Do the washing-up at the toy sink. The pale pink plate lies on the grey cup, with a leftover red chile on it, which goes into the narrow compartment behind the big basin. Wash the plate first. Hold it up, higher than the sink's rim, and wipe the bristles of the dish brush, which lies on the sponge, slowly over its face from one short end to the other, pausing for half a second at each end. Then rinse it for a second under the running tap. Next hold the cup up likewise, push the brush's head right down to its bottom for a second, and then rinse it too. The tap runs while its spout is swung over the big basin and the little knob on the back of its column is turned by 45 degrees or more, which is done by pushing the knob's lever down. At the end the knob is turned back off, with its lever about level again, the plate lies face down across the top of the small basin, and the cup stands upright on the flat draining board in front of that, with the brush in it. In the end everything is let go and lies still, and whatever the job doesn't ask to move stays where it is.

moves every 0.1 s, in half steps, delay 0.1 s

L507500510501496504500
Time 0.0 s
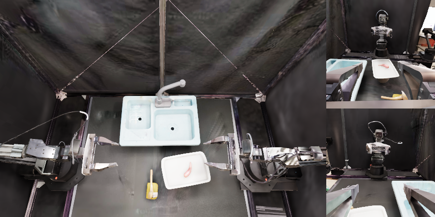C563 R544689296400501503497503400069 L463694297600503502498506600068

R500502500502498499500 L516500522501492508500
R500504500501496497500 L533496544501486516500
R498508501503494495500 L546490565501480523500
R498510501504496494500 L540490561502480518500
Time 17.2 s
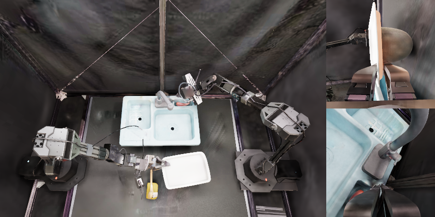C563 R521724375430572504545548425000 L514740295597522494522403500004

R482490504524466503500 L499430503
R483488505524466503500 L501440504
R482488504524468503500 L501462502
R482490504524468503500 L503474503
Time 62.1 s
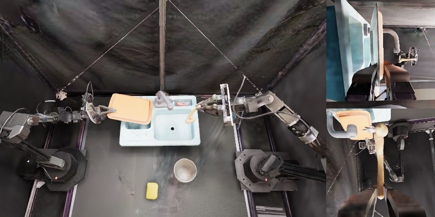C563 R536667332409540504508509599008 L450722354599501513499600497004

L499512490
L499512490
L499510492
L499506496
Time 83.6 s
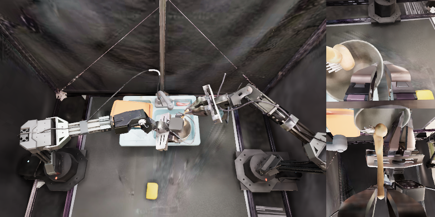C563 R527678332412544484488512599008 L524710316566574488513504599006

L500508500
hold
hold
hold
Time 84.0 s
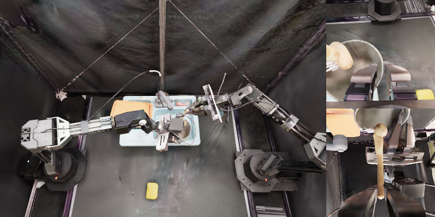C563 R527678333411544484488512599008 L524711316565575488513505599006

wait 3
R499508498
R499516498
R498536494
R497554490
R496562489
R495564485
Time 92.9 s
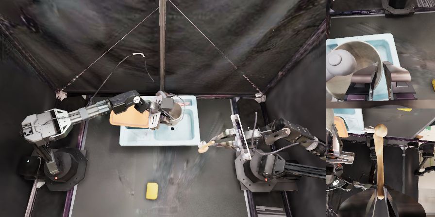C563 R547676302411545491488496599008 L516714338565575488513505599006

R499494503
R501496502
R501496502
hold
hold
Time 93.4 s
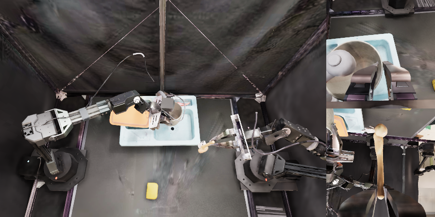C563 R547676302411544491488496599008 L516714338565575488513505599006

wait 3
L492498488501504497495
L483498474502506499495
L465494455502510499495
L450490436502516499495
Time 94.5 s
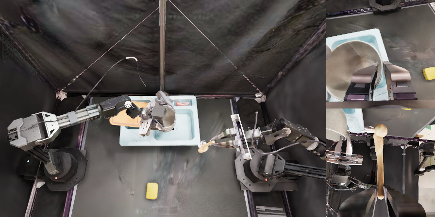C563 R547676302411545491488496599008 L506712328564575482525503597006

L434486464501520502495
L424488472501524502495
L431490482501520502495
L428494492499520503495
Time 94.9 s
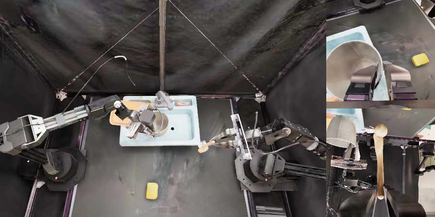C563 R547676302411545491488496599008 L495709323561575474538500592006

L420498494499524504495
L427502496499522504495
L427512494499522503495
L423522489499524503495
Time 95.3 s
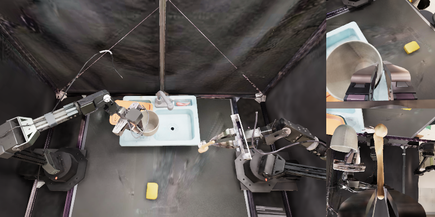C563 R547676302411545491488496599008 L484707323557576468551499586006

L430524491497520505495
L444530489497516505495
L457536484497514503495
L464536484497510503495
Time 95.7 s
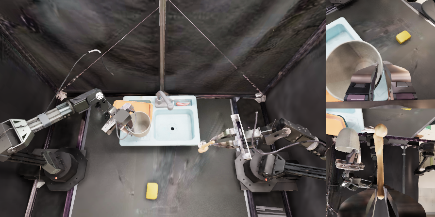C563 R547676302411545491488496599008 L473710323552576462561497579006

L469532487495508504495
L477524486495506504495
L486524490495502504495
L491524490
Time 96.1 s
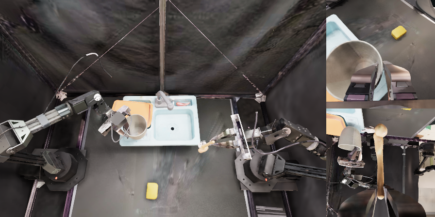C563 R547676302411545491488496599008 L469714322550577460565497576006

L493526492
L496526493
L494526494
L496524493495500504495
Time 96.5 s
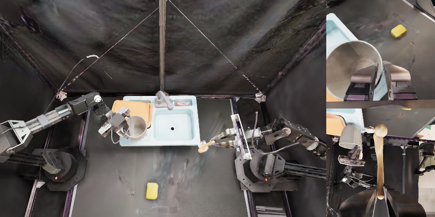C563 R547676302411545491488496599008 L469716321550576460565497576006

L496526493495500504495
L494522494495500504495
L496518493495500504495
L495516491496500506495
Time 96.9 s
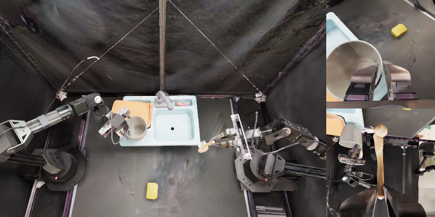C563 R547676302411545491488496599008 L469717321551576460565496576006

L496516493496500506495
L493516492494500506495
L493516492493500504495
L496512493
L496508495
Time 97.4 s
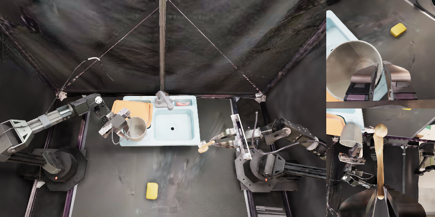C563 R547676302411545491488496599008 L469719321550576459565498576006

hold
hold
hold
L499502498501500502529
L500502500501500502529
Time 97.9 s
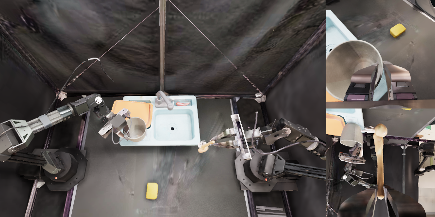C563 R547676302411545491488496599008 L468719321550576458565499576009

L500500500500502500521
hold
hold
L503496501
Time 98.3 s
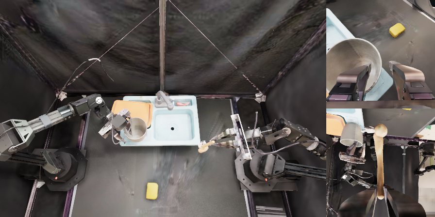C563 R547675302411544491488496599008 L468720321549576458565500576033

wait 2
L503496501
L502488499
L503476501
L501454502
L501434502
L507430517509502495500
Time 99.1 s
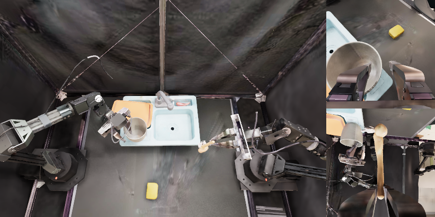C563 R547675302411544491488496599008 L468715321549576457565501576033

L513436534516506491500
R489502504 L518448555522508484500
R476504510 L519460572528510483500
R475502508 L514474565523506486500
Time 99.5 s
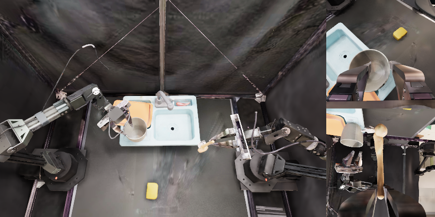C563 R546676303411545491488497599008 L471705326552577462569489571033

R456500514 L513480567524506488500
R437500520 L514480575525508488500
R439500519 L512482572524506488500
R435496521 L511486574524508488500
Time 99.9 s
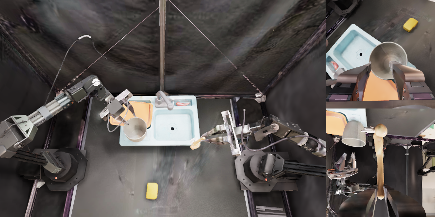C563 R538677307411545492489497599008 L474702337556577469572473564033

R430492523 L513486580526510490500
R435492519 L510488577524508490500
R433492519 L512494578525508492494
R428490519 L516500583527512491494
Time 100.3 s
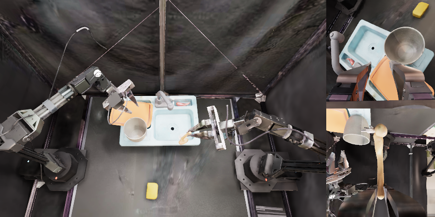C563 R527677311411546492489497599008 L476700349559577476574460553032

R435488519 L516502577525512494500
R437490518 L520510576523512495500
R435490519 L526516576523514495500
R435490519 L528522573522514497500
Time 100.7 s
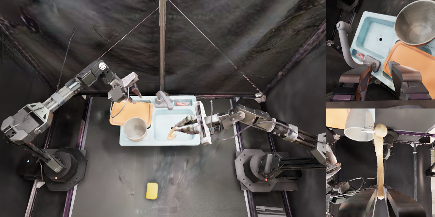C563 R515677316411546492489497599008 L480702361560578481577450539028

R437492518 L532528567520516498500
R438494516 L537534562518518498500
R435492514504498505494 L541536562518518498500
R458490505 L527520544512510498500
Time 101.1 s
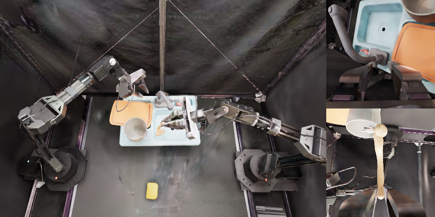C563 R503679321412546492489498599008 L486709372559579483580445523028

R458494505 L529524537512510498500
R451498511 L537530538514514498500
R442500514 L544538540514518498500
R460494506 L533524525510512499500
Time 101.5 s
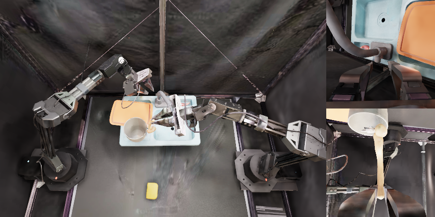C563 R494681324411546492489497599008 L492716379558580483582443512028

R463496503 L524508515508506498500
R465496503 L518500509508504498500
R466498505 L517500507506504498500
R468494500 L516498505506504498500
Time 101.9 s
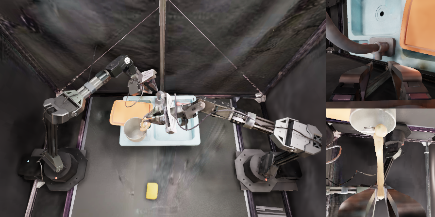C563 R487684327412546492489497599008 L496721382557580483582443506028

R477492499 L514494504506504498500
R484486495 L509490503506502498500
R487486494 L506486500
R487484494 L504486499
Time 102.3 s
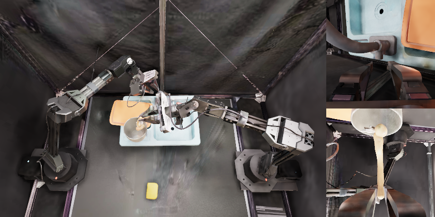C563 R483687329412546492489497599008 L498723383557581483582443503028

R487484494 L504484499
R489486493 L504486501
R489486493 L502486499
R493480492 L500488500
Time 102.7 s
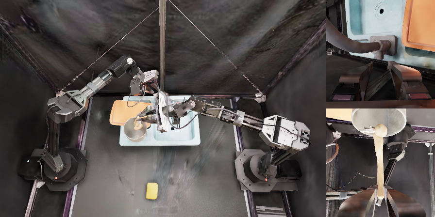C563 R480688330412546492489497599008 L498723383557581483582443503028

R497478490 L499490498
R500476487 L500490500
R502476487 L500490500
R502476487 L500492500
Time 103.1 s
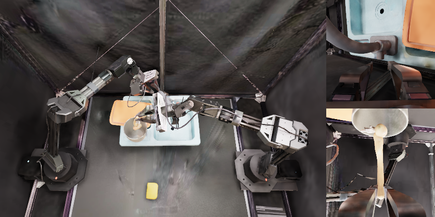C563 R480689330412546492489497599008 L498722383557581483582443503028

R503474489 L500494500
R503476489
R504478494
R504482499
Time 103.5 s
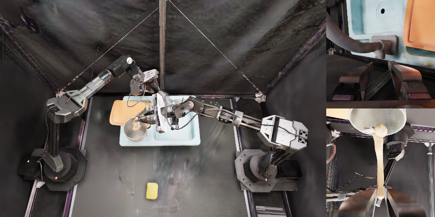C563 R479688329411545491488497599008 L498721383557580484582442502028

R504486501
R502494499
hold
hold
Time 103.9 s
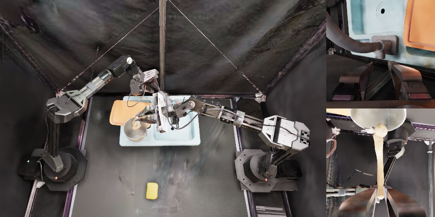C563 R480686329411544491488496599008 L498721383557580484582442502028

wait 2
R500510500 L502504499499500503500
R498518501 L504508499499500504500
R497540499 L508514499499500511500
R497560499 L514524498499502515500
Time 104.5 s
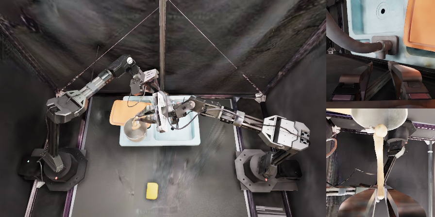C563 R479686329410543492488495599008 L498721383556581484582443503028

R497572497 L515534495498502520500
R496580499496500495494 L514538498500502521500
R494588500496500493494 L514538498500502521500
R493588498494500494494 L512536498500500519500
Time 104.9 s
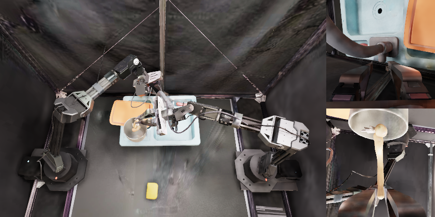C563 R479693329410542492488493599008 L501723382548586484588452502028

R494572502494502494494 L508528499498500513500
R496564501494502496494 L506522500499500509500
R497562499496502495494 L503520501498500507500
R497562499496500493494 L503520501498502507500
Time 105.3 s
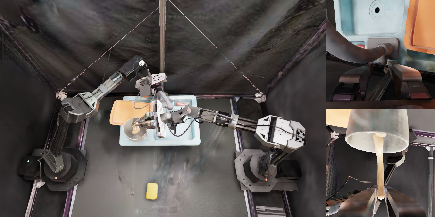C563 R478701329410542492488494599008 L503726381542589484591458503028

R497552499496500493494 L503518501498502507500
R499548498496500495494 L503518501
R499548498496500495494 L500516500
R499550498496500493494 L501514502
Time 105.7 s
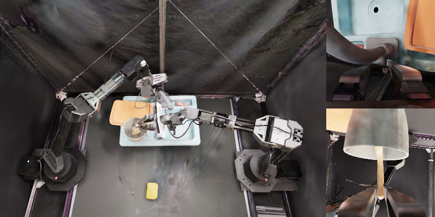C563 R478705329410542492488494599008 L503727381540590484592460503028

R500546500496500493494 L501514502
R501546497496500493494 L499516503
R501544497496500495494 L500510500
R501538497496500495494 L500506500
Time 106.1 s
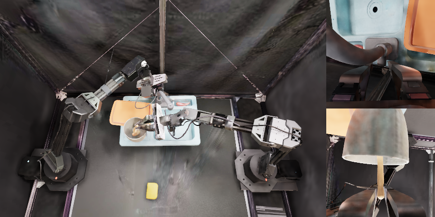C563 R478708329410542492488494599008 L503728381539591484592461503028

R501536497496500493494 L500504500
R501532497498500492494
R502532499498500492494
R501532496496500495494
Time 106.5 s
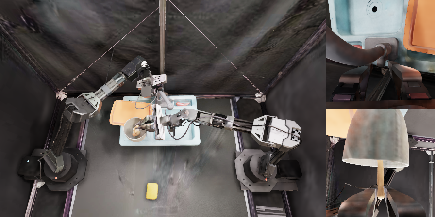C563 R478708329410542492488494599008 L503728381539591483592461503028

R499528498496500495494
R501524497
R501516497
R501508497
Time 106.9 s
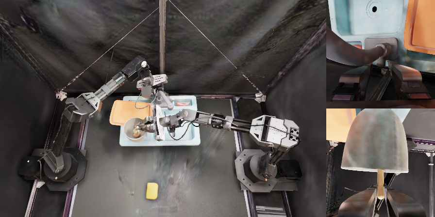C563 R478711329411544491488495599008 L503728381539591484592461503028

hold
hold
hold
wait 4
R501500502500500500534 L500500500499500498485
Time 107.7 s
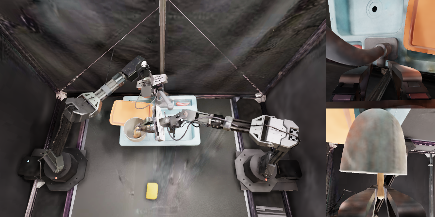C563 R478712329411544491488495599008 L503728381539591484592461503028

R501500502500500500534 L500500500500500500485
R501500502500500500525 L498500501500500500492
R501500502500502500506
hold
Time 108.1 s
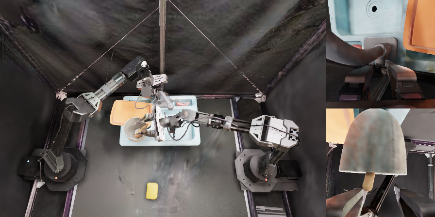C563 R478712328411544491488496599040 L503729382539591484592461503017

hold
L498500501500500500506
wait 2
R503490497 L499498498500500494500
R507480496 L501498497500500487500
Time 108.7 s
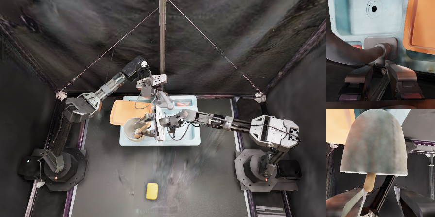C563 R478712329411545492489496599040 L503729382539590484592460503017

R515460493 L500498500500500475500
R524438490 L502498499501500464500
R531428486 L502498499499498458500
R536426487 L501498497499498456500
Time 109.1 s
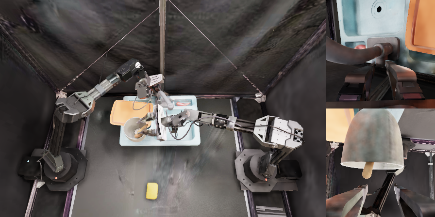C563 R480708328411546492489497599040 L503728382554583484584446501017

R549438482 L501498497499498456500
R562448478 L504498499499496456500
R574462474 L502498499498496461500
R579472473 L502498499497496463500
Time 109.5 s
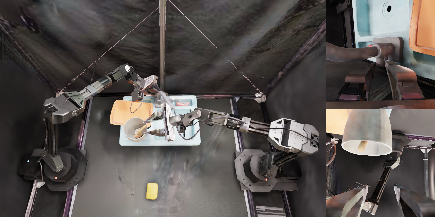C563 R489699324411545491488496599040 L503728382574565484566425500017

R567482479 L502498499495498472500
R565484479 L502496499495498478500
R570490477 L503500497497498484500
R563490482 L502496499498498486500
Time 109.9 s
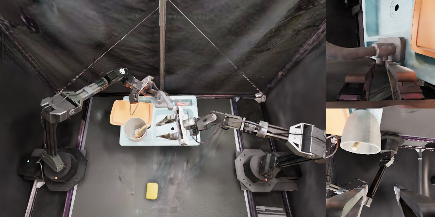C563 R501695319411545491488496599040 L503728382584552484553415500017

R558490484 L502498499496498493500
R550494486
R544496488 L501498497
R535500491
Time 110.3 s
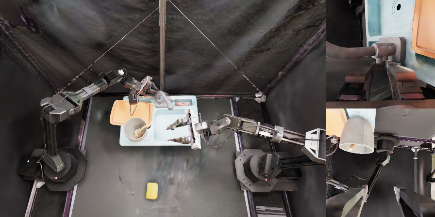C563 R511693315411544491488496599040 L503728382586549484550413501017

R528500495 L504496499
R517502501 L501498497
R513502502
R515504501
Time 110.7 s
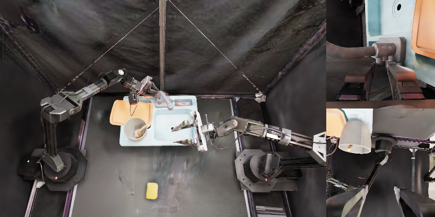C563 R516692313411544491487495599040 L503728382586549484550413501017

R517504501
R516504503
R512502505
R508504504
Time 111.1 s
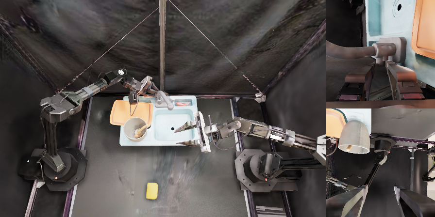C563 R519692312411544491487495599040 L503728381586549484550413502017

R502506508
R500506506 L504498499500500500514
R499508509 L502498499500500500511
R498506507 L500500500502500499505
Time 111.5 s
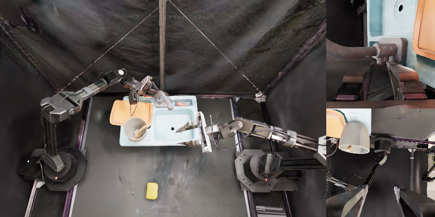C563 R519692312411544491487495599040 L503728381586548484549413504025

R498506507 L499502503
R500508506 L499504503
R497506505 L497502505
R499504503 L498504501
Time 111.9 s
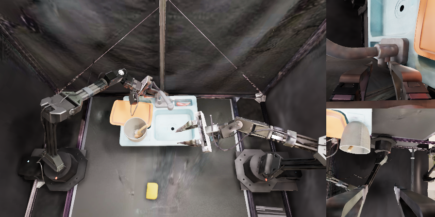C563 R519692313411544491488495599040 L503728381587547484548413503028

L498504501
L497504499501502508500
L498502501500502515500
L501498502502500527500
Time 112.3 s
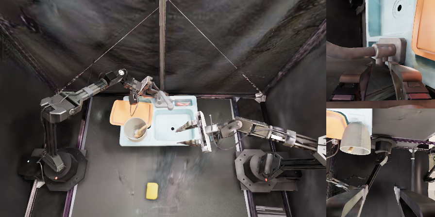C563 R519692313411544491488496599040 L503729381585550484551414503028

L503496501503500535500
L502494499503502541500
L503496501503504543500
L500502506504502545500
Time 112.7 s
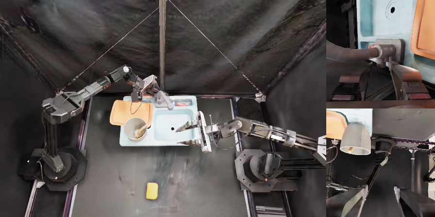C563 R519692313411545491488496599040 L503728381572567484568427504028

L499506504502502546500
L499506504502502546500
L499504504502502546500
L497504505501502535500
